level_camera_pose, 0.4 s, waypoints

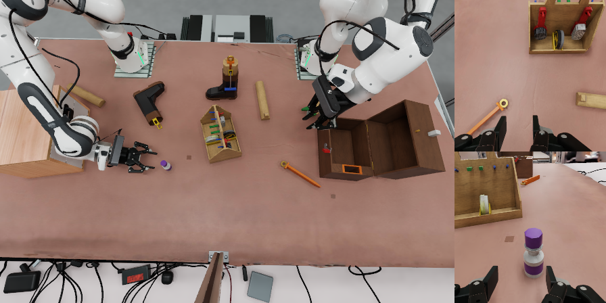R -334 876 256, 89 45 -5, -7 3 -100, 63. L 295 651 334, -36 93 -8, -22 0 97, 36. Camera 936, 0 95 32, 100 0 0
R417719314589545495493503400063 L574663334464593492478500597036

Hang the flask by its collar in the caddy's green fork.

R417719310590542494493500400064 L574663333464593492478500597036
